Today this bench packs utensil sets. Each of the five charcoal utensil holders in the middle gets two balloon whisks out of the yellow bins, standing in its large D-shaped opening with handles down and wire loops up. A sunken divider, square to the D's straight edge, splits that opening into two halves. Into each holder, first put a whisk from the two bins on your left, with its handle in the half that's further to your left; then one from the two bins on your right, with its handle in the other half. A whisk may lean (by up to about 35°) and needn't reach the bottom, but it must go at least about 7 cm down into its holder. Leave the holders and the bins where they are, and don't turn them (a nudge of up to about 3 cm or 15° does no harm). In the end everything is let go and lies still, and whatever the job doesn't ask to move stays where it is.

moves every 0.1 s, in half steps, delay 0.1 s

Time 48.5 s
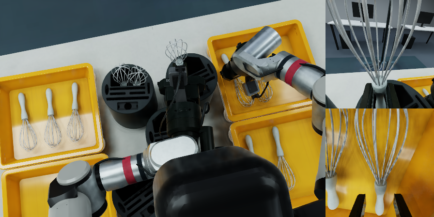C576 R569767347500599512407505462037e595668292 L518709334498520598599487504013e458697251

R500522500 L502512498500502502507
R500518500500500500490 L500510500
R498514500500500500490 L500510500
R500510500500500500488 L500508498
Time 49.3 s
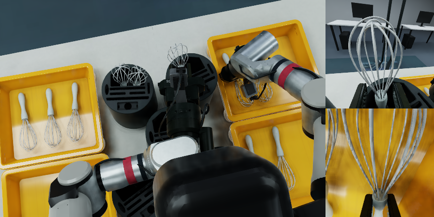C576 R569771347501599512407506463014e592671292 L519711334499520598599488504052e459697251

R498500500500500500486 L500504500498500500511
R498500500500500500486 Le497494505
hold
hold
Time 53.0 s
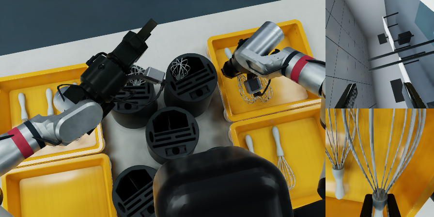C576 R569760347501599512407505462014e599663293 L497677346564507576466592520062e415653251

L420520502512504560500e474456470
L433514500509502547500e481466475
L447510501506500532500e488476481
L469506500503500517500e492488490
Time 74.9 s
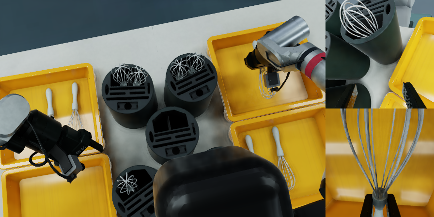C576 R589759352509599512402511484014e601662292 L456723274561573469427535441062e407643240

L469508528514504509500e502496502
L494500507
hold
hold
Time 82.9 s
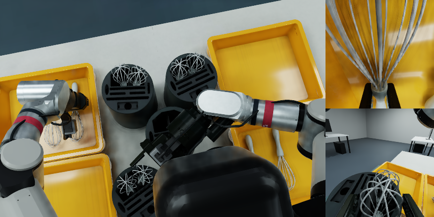C576 R491713258429518432431499572062e596683283 L432771322505599511401506491014e434671261

hold
hold
hold
R502490502 L500488500
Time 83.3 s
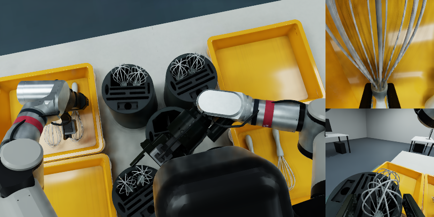C576 R491713258429518432431499572063e596683283 L432771322505599511401506491014e433670261

R505480505 L500476500
R505472507 L497468504
R505470507 L495466505
R505470507 L497468504
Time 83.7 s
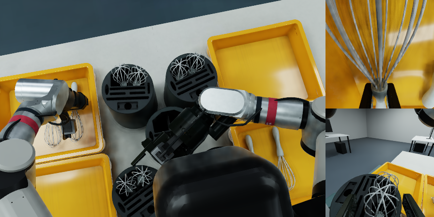C576 R493709259430519432430500572063e598680284 L432767321505599511401506491014e430667261

R504472509 L495468503
R504470509 L497468504
R507470508 L495468503
R503482505 L497478504
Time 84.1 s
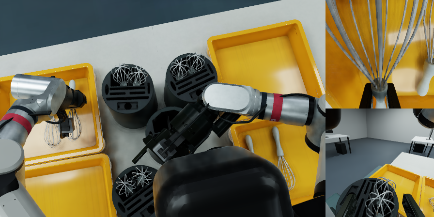C576 R494703260430519432430500572063e599678285 L432761321505599511401506491014e427662260

R499494504 L496490501
L498496502
L497496504
L497496504
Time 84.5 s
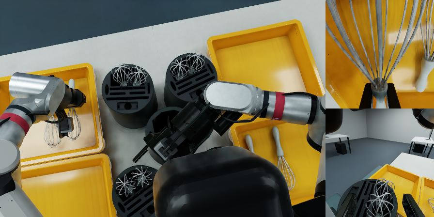C576 R494703260429519432430499572063e601677285 L432760321505599511401506491014e426661260

L497496504
L497496504
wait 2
R511500508507502504500e511500496
R537504530526506512500e542492486
R572510556550508515500e578478471
R605516575573506513500e603460458
R628520580590500509500e613442448
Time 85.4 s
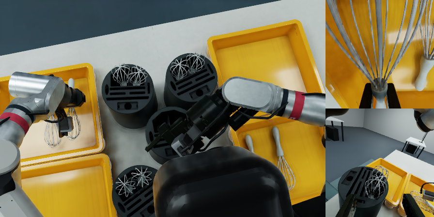C576 R507704271424534444435467568063e614671280 L432760321505599511401506491014e426661260

R642522573598492498500e608424441
R641518560597482488500e592412442
R625512545586474479500e568412451
R596504530566474477500e542426464
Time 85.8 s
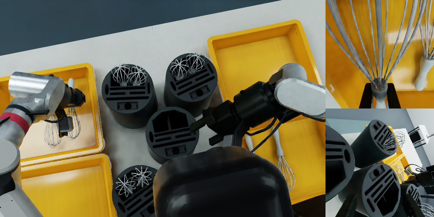C576 R536708285433569472426437523063e632657270 L432760321505599511401506491014e426661260

R558500514538482484500e523452478
R522500503513494495500e508480489
R504502499
hold
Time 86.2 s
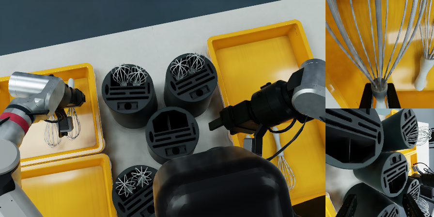C576 R543708287439577480421439507063e636649266 L432760321505599511401506491014e426661260

hold
hold
R504510501502500498500e500502498
R517532506505502495500e506506489
R535562507509506494500e511510478
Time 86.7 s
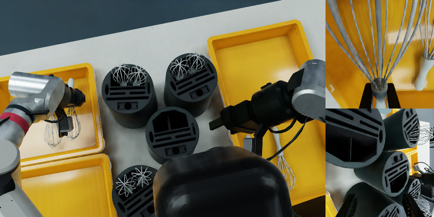C576 R544710288440578481420440506063e636650266 L432760321505599511401506491014e426661260

R552588505512508490500e517512467
R568604498515506485500e518512461
R581610486518502483500e520512453
R590612470516500481500e521508447
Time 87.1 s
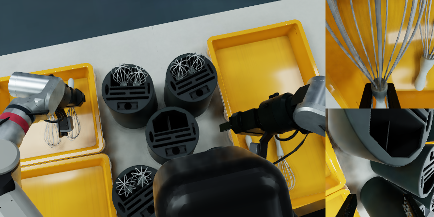C576 R555728289446584493416446502063e640652259 L432760321505599511401506491014e426661260

R595604457516498481500e520502445
R591590446514492482500e517496446
R585574438512490484500e514494452
R569556443509490488500e511492459
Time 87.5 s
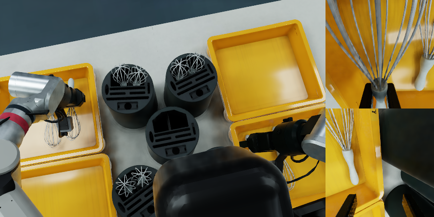C576 R576750279459591504409459490063e644652248 L432760321505599511401506491014e426661260

R552540450506492491500e509492469
R531522470503496495500e504494480
R513508486e502498492
hold
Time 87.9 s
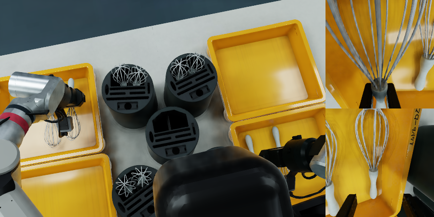C576 R583755272463593504408464485063e645651243 L432760321505599511401506491014e426661260

hold
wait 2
L511490496499492494490e491494494
L539454488495476474490e475480484
L574402481488458452490e455462470
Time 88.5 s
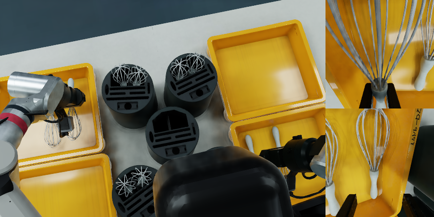C576 R583755273463593505408464485063e645651242 L434757321509599510402510486014e424659259

L593346477482450439490e444448455
L601298468480456432490e439438442
L591272454480470439490e444434435
L574280438482484451490e454440435
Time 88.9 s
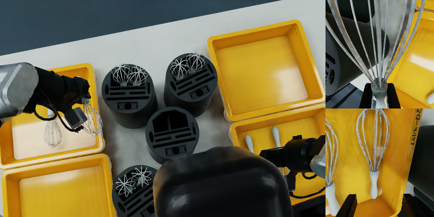C576 R583755273463593505408464485063e645651242 L453722314549587506425545452014e413649249

L553322433485494464490e466452446
L529394451490500479490e481470465
L508464479497500493490e495490487
L503494495
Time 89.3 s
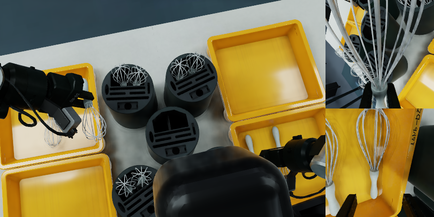C576 R583755273463593505408464485063e645651242 L463691304566575501439556444014e407640240

hold
hold
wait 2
L528508496493500494490e504508511
L594522483480498479490e515530528
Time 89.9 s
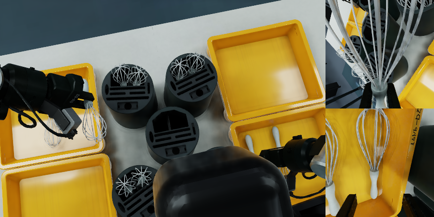C576 R583755273463593505408464485063e645651242 L464690303567574501440556443014e407641240

L677534458461498461490e527556547
L729532424439498448490e543578558
L746516392421496447490e555590559
L731494375412498453490e561592550
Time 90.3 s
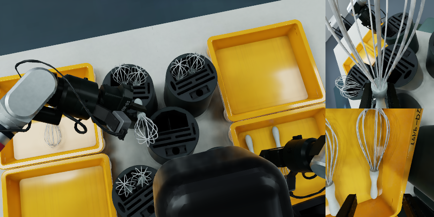C576 R583755273463593505408464485063e645651242 L501695293586548483459547422014e413652249

L694474373414500463490e564586538
L643468393428502475490e554568524
L582476429454504484490e536542514
L531492472483502494490e515516505
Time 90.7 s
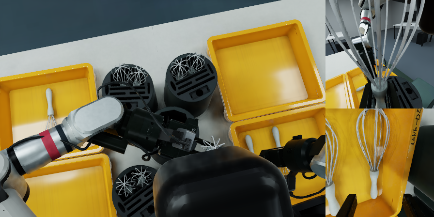C576 R583755273463593505408464485063e645651242 L539690269594509467466504406014e424667256

L508500493
hold
hold
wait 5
R498508498500498500468 L502510502
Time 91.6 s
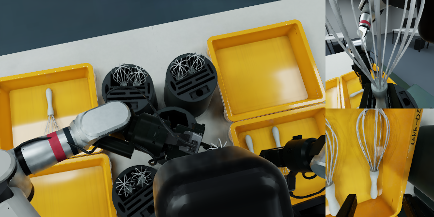C576 R583755273463593505408464485063e645651242 L540690268594508467466503406014e426669256

R496514497500498500468 L503520505
R496516497500500500481 L502526502
R498516500 L502526500
R498516498 L502528500
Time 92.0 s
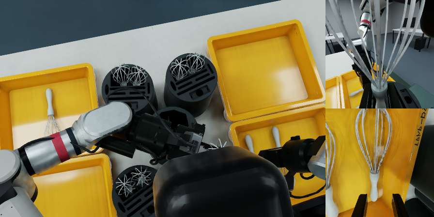C576 R583758273463593505408464485031e645654241 L540695269594508467466503406014e427671256

R496516497 L502528500
R496518497 L502526500
R496518499 L502526500
R496516499 L502526500
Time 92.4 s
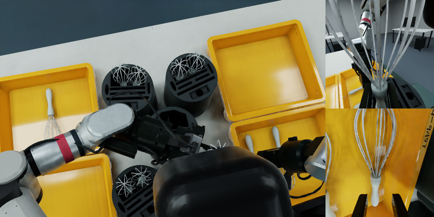C576 R582762273463593505408464485031e644658240 L541700269594508467466503406014e429675256

R496516499 L502528500
R498518498 L502528500
R498518498 L502526498
R496516499 L502526498
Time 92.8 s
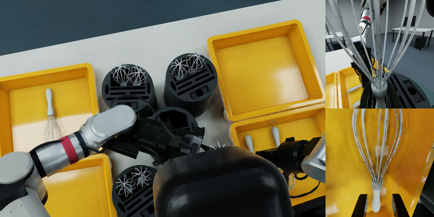C576 R582765273463593505408464485031e643662240 L541705269594508467466503406014e431677255

R496516499 L502526500
R496516499 L502520500498500502514
R496518497 L500512500500500500506
R496514497500498500495 L500508500
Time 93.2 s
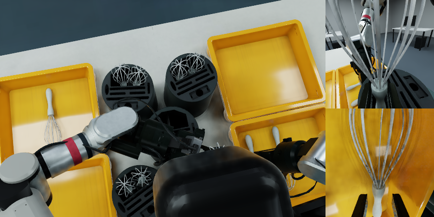C576 R581768273463593505408464485031e642665239 L542709269594508467466502406019e432680255

R498510498500498500495 L500506500
R498508500500500500491 L500504500
R498506500500500500493 L500504500
R498502498500500500476 L500502502500500500540
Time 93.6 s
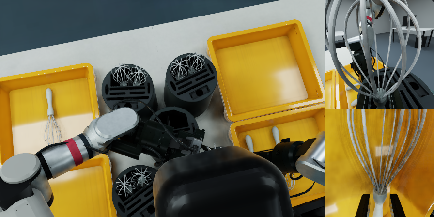C576 R581770273463593505408464485023e641667239 L542710268594508467467503406020e433680255

R498502498500500500479 L498502502500500500540
R498502498500500500487 L498502502500500502529
R500500498500500500487 L500502502500500502511
R500500498498500500487
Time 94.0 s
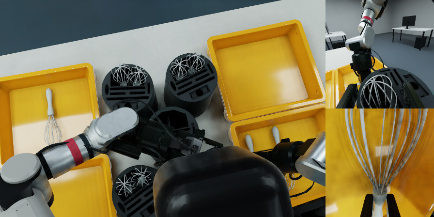C576 R581770273463593505408464485014e641667239 L542710268594508467466502406062e433680255

hold
hold
hold
R498490498 L495490503
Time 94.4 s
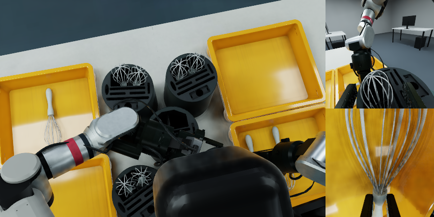C576 R581770273463593505408464485014e642666239 L542711268594508466466502406062e433680255

R500478498 L491478504
R498470500 L491472504
R498470502 L491470504
R498470502 L491470504
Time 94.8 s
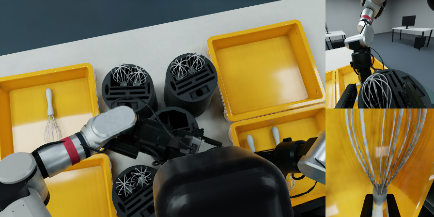C576 R581766272463593504408464485014e643663240 L541707269594509466466502406062e431678255

R500470502 L491470506
R498470502 L492470507
R498468502 L492470507
R498480500 L495480503
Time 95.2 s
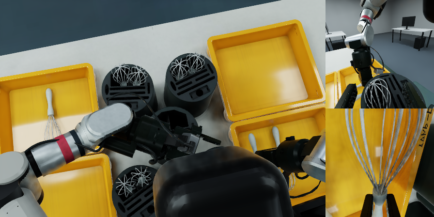C576 R581759273463593504408464485014e644658241 L539701269594509466466502406062e429675255

R498494500 L498492502
hold
hold
hold
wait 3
